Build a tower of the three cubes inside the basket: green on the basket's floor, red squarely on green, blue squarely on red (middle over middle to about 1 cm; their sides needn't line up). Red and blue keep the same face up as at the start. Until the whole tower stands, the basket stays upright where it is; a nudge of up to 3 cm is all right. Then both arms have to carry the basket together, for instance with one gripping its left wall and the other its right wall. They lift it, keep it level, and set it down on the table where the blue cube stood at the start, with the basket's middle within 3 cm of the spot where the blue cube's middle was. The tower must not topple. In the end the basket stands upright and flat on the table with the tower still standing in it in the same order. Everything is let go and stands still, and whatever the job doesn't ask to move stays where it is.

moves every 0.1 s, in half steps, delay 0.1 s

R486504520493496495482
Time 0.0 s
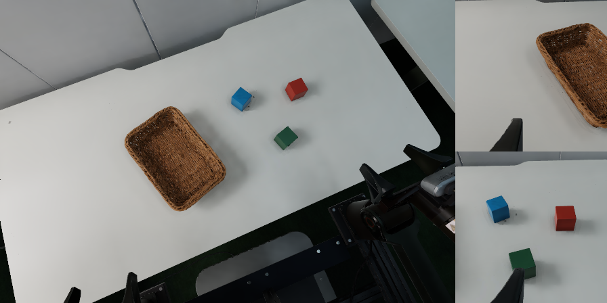C576 R578618275465549579592505538098 L443618220484552584597494522099

R474510539488492491482
R460518557485488490491
R454524563484486487500
R452532563484486487500
R454538562484488487500
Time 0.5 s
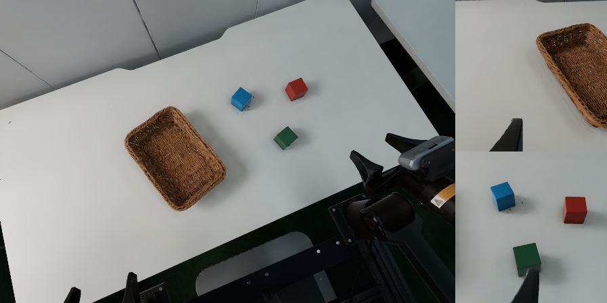C576 R572621283464560571590504543081 L443618220484552584597494522099

R454544557484488487500
R454550553483488489500
R456556547484488487500
R459560544485488488500
R461564539485488488500
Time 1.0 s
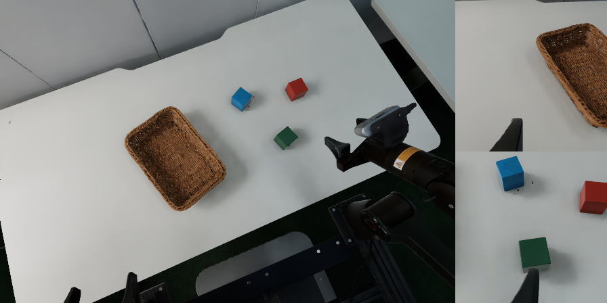C576 R563632294465572559587502549081 L443618220484552584597494522099

R463568535485488490500
R467572530485488490500
R469574524485490490500
R471578519485490488500
R474580516485490488500
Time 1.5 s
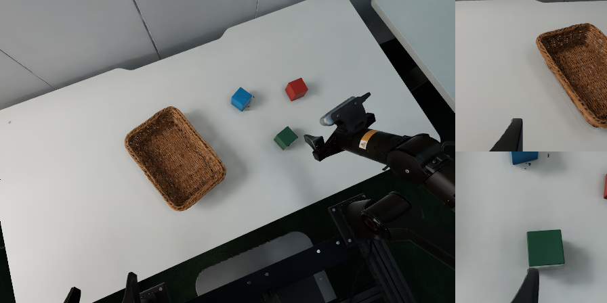C576 R557646300467582547583501556081 L443618220484552584597494522099

R479576511487492489500
R484566507489492489500
R488556504492494493500
R495536502496494494500
R496530499497496497500
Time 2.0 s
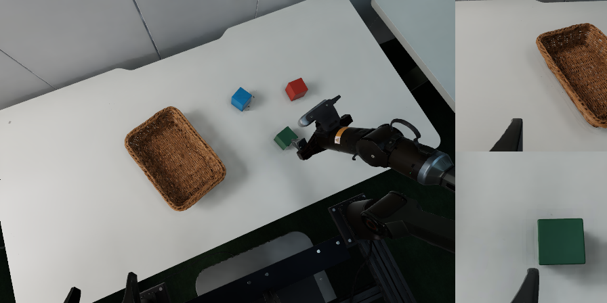C576 R553660301472589537581501559081 L443618220484552584597494522099

R496528499497496497500
R497530497495496496500
R497526497495496496500
R499524497497496497500
R499524497497498497500
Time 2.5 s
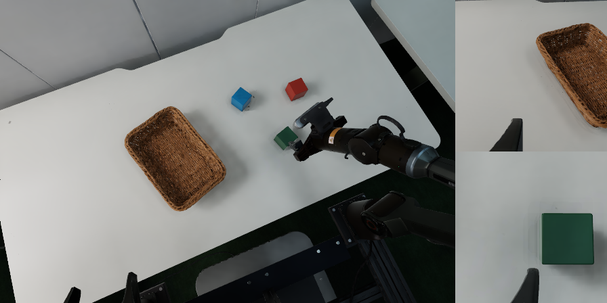C576 R552665301473590534579501561081 L443618220484552584597494522099

R499524497497498497500
R499522497
R500516496
R501510496
R501506498
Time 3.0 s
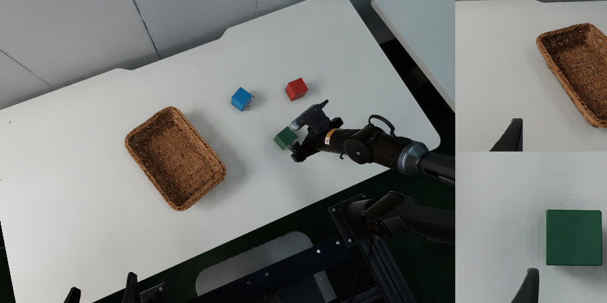C576 R552668301474591532579501562081 L443618220484552584597494522099

R501506498
R501506498
R503504499
R503504499
hold
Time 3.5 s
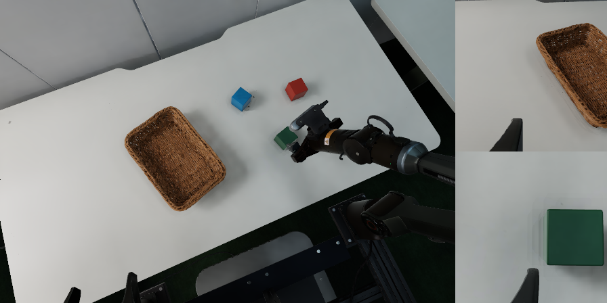C576 R552668301474591532579501562081 L443618220484552584597494522099

hold
hold
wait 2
R503508503499500497500
R505516509502502494500
R502522512502502494500
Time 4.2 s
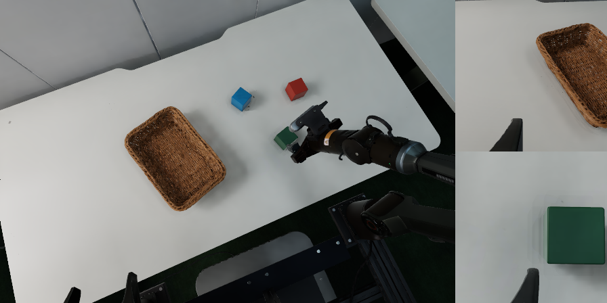C576 R552670301475591532578500562081 L443618220484552584597494522099

R497522512503504497500
R491522507
R486522503501500503500
R479528494498498506500
R472534489494496509500
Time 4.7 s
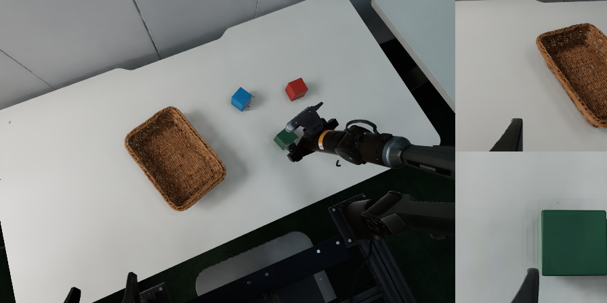C576 R552675303477592533579498561081 L443618220484552584597494522099

R471534491493496508500
R473532498495496507500
R479530505
R482528512
R490524520504502501500
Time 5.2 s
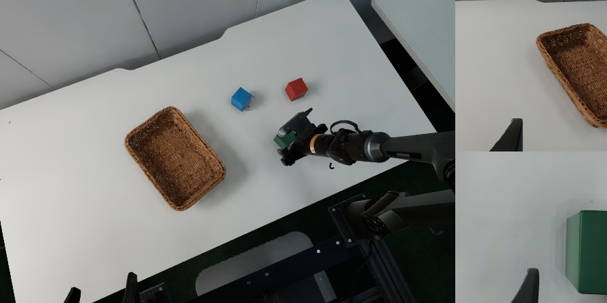C576 R547682301473592528577503564081 L443618220484552584597494522099

R494520526506504500500
R496514526507504498500
R498510523505504498500
R497504518
R497500512
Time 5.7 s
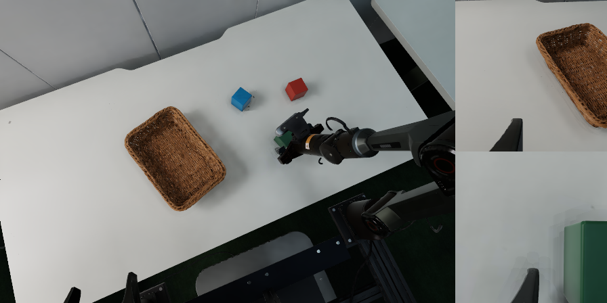C576 R547687303475592530578501562081 L443618220484552584597494522099

R496498509504500501460
R494496509504500501460
R494496509502500501460
R498496506502502501477
R498496506502502501477
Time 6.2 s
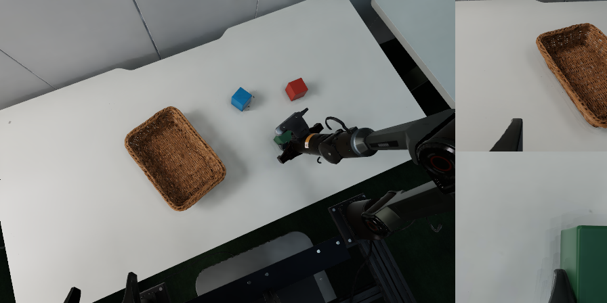C576 R547687304475592531578501563049 L443618220484552584597494522099

R499498504500500500477
R494476504
R489452506
R483432504499498502490
R476422501499496504490
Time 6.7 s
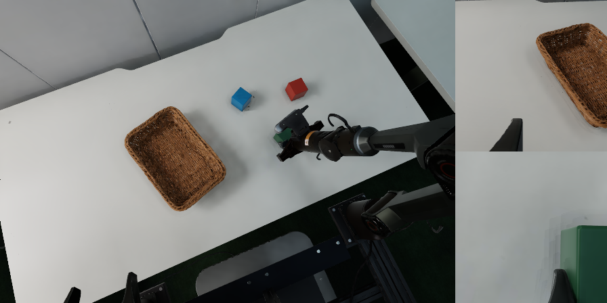C576 R546683305475592531578501563049 L443618220484552584597494522099

R462428498497494501490
R449438497496494499490
R439450496494494498490
R434456493494492498490
R429464489495492496490
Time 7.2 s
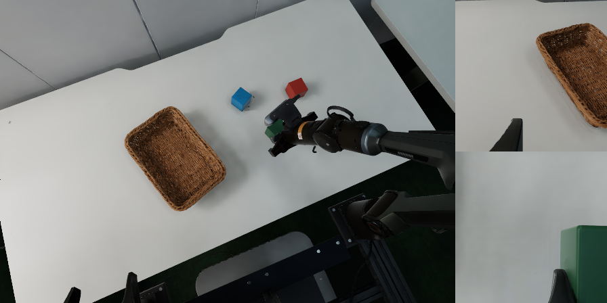C576 R536671305473592527575503566049 L443618220484552584597494522099

R428472487495494496490
R429484483495494496490
R431488479496494494490
R430492477498494495490
R429492479498496495490
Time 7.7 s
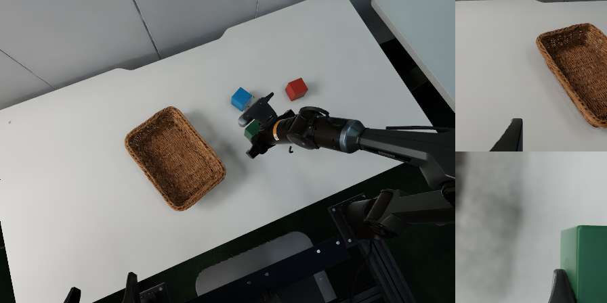C576 R520666302473593523571504570049 L443618220484552584597494522099

R427494482
R427494484
R426494486
R428494487501500496490
R428494487503502497490
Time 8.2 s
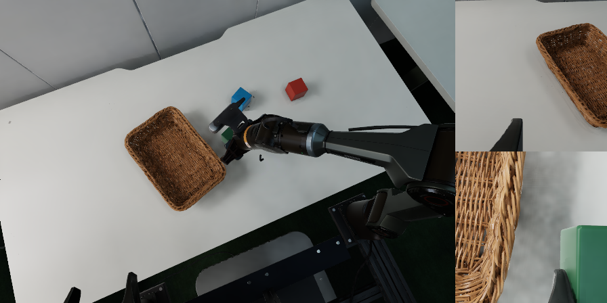C576 R503665298474594521570503572049 L443618220484552584597494522099

R428494487
R428494487504506500490
R428492487504506500490
R427494489504508500490
R427494489506510500490
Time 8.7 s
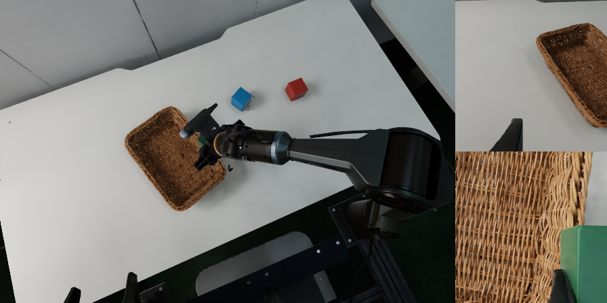C576 R487665295474594523571502570049 L443618220484552584597494522099

R455496493504508500490
R461494495504508500490
R462494498504508501490
R458494497506508502490
R473494498506506502490
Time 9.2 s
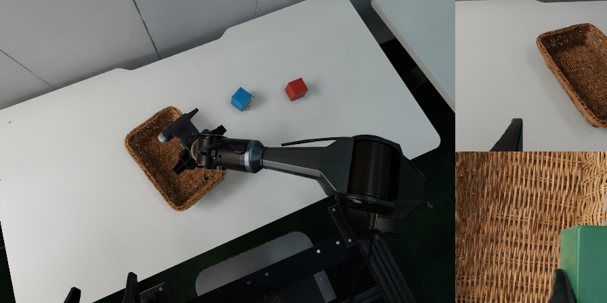C576 R475665293474593527574501567049 L443618220484552584597494522099

R477494498504504500490
R480494501504504500490
R480494501504506501490
R482494502504504501490
R484494502504504501490
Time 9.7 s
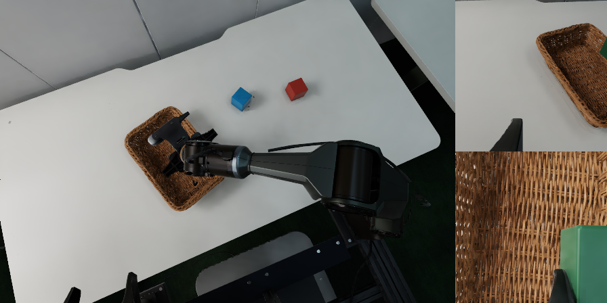C576 R470665291474592529576501565049 L443618220484552584597494522099

R484494502504504501490
R485494500504504501490
R488494502504504500490
R494494504
R499492504
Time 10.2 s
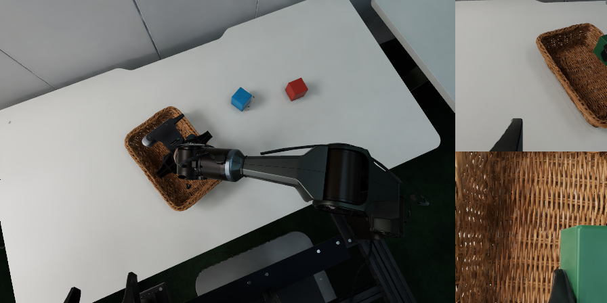C576 R466666291473592530577502563049 L443618220484552584597494522099

R502492505
R502492505
R502492505
R502492505
R500494504
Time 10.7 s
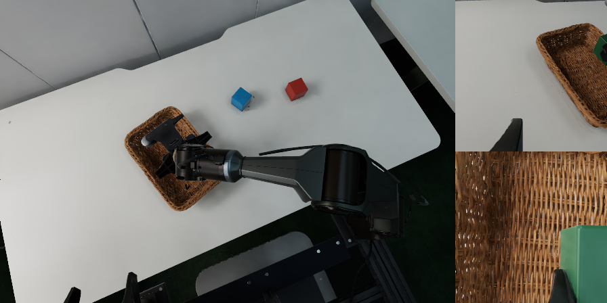C576 R466666291474592531578501563049 L443618220484552584597494522099

R499494502
R499494502
hold
hold
R483512495
R464528492
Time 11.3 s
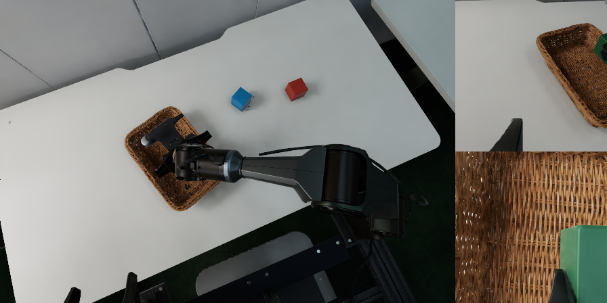C576 R466665291474591532578500563049 L443618220484552584597494522099

R461552489
R470572488
R483572493
R488562497
R489544500
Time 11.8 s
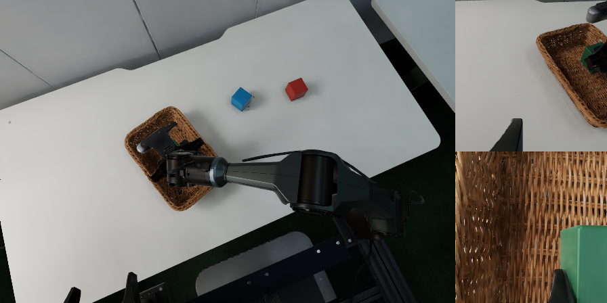C576 R461675290476592532578499563049 L443618220484552584597494522099

R494536500
R496532499
R500530500
R501524498
R503518499
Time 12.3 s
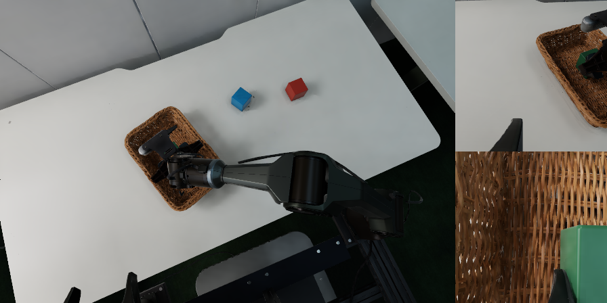C576 R459680290474591532578500563049 L443618220484552584597494522099

R503512499499500502532
R503512499499500502532
R503510499498500499524
R503508499498500499505
R504508500
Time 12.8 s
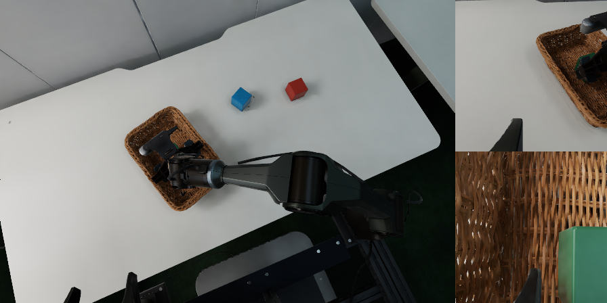C576 R459681290474591532578501562079 L443618220484552584597494522099

R503508499
R503506499
R508482497
R513458490
R517434485
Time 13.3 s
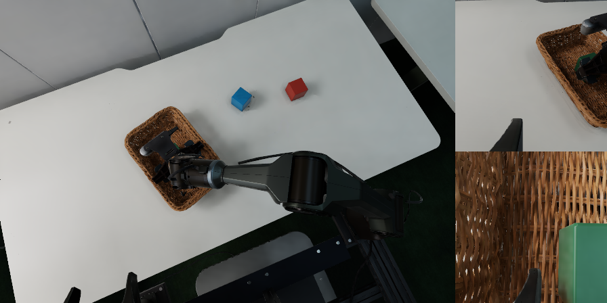C576 R460681289474591532578501562079 L443618220484552584597494522099

R515414482
R527416491499504497500
R540426503497512497500
R556446522496522494500
R567464537494528493500
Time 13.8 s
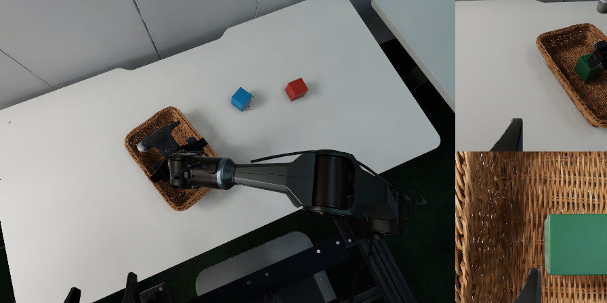C576 R464667288475591532580501560079 L443618220484552584597494522099

R573478548494534493500
R578486552494538493500
R577492550494538493500
R578494548494538493500
R577494545493538495500
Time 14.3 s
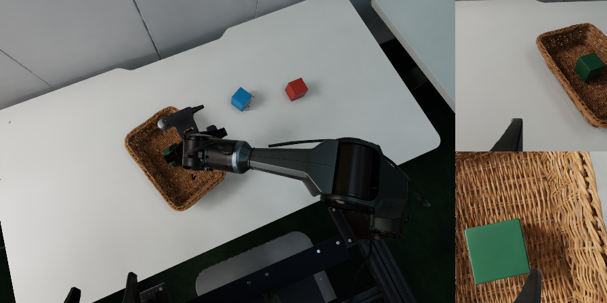C576 R478664297486593533592500540079 L443618220484552584597494522099

R578496541493538495500
R578498541495540496500
R579500544495540496500
R579500546495542496500
R577498545495542496500
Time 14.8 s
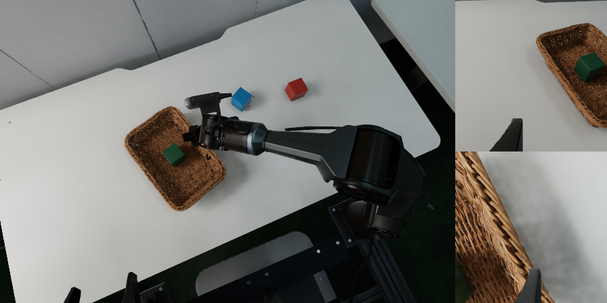C576 R492665306496595532599499516079 L443618220484552584597494522099

R577498545497544497500
R578498543497544497500
R578498543497544497500
R578498543497544497500
R578498543499546497500
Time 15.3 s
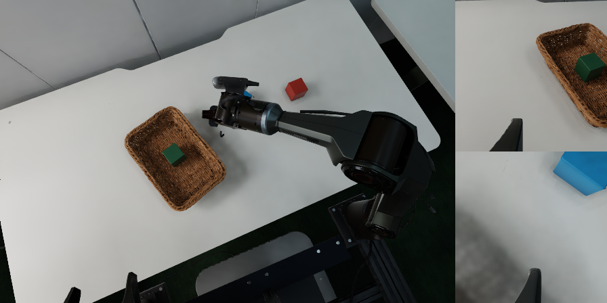C576 R506666316507595530599497487079 L443618220484552584597494522099

R578498541499548497500
R579498540499548497500
R581498540499548497500
R581498540500548500500
R579498540500548500500
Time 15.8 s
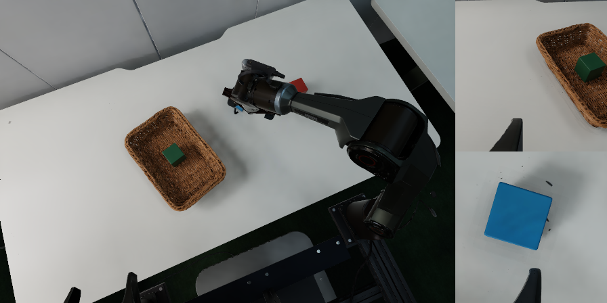C576 R521667326516595526590497456079 L443618220484552584597494522099

R579498540501548498500
R577498539501548498500
R577498539501550498500
R575500540502550501500
R571502539503546499500
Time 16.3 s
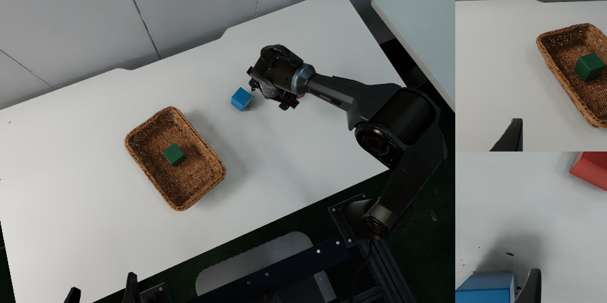C576 R536667335523595521571499429079 L443618220484552584597494522099

R563504531501540498500
R551504524501534498500
R534502513499522497500
R529502509499518497500
R527502508499516497500
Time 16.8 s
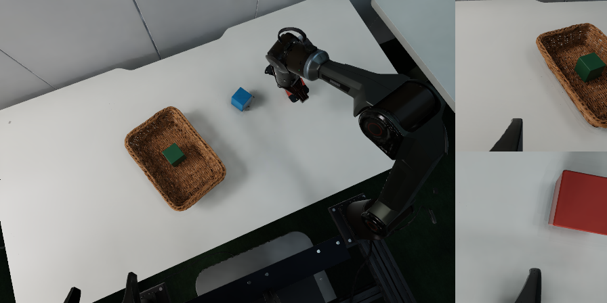C576 R547668341527595518553501415079 L443618220484552584597494522099

R525502508499516497500
R525502508499516497500
R523502507499514497500
R521502506498514499500
R521500506498512499500
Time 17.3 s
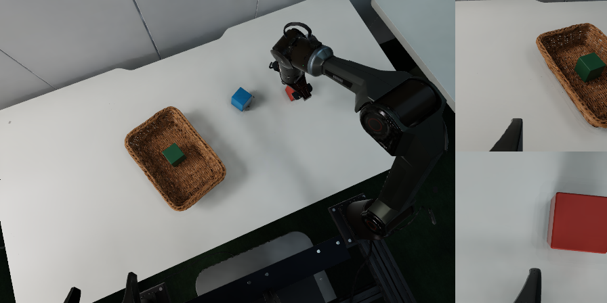C576 R550668344528595516545502411079 L443618220484552584597494522099

R520500504499512497500
R513502501497508497500
R510502497497506497500
R506500496
R506500496
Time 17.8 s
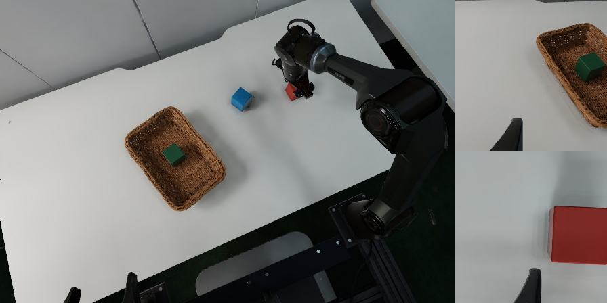C576 R552668345528595515541502409079 L443618220484552584597494522099

R506500496
R506500496
R505500498
hold
hold
hold
